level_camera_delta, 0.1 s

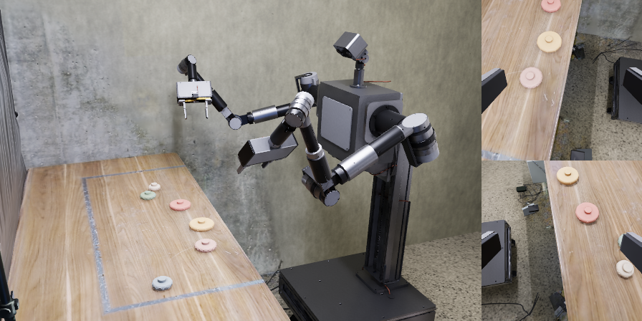R -191 535 2024, 12 71 -70, -99 0 -17, 82. L 36 535 1400, -36 70 62, 86 -1 51, 82. Base. Head 0 46. Camera 849, 0 34 94, 100 0 0

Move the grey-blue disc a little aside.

R500500500500500500500 L500500500500500500500 B510502500
